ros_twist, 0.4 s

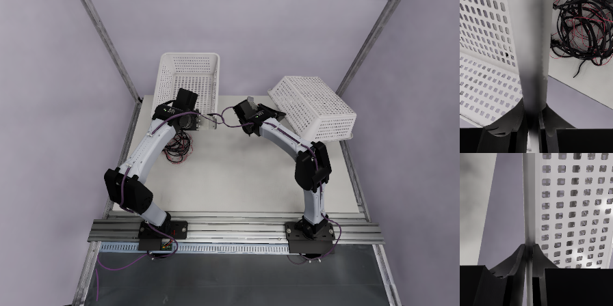R 435 -187 248, 70 -65 -28, 20 -20 96, 8. L 384 228 264, 59 0 -80, -80 1 -59, 8. Camera -174 28 972, 50 0 -87, 1 -100 0

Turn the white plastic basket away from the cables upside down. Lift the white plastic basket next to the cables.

right_twist: {linear: {x: 0.001, y: 0.001, z: -0.002}, angular: {x: -0.01, y: 0.00, z: 0.00}}
right_gripper: {position: 0.000}
left_twist: {linear: {x: 0.000, y: 0.000, z: 0.000}, angular: {x: 0.00, y: 0.00, z: 0.00}}
left_gripper: {position: 0.000}
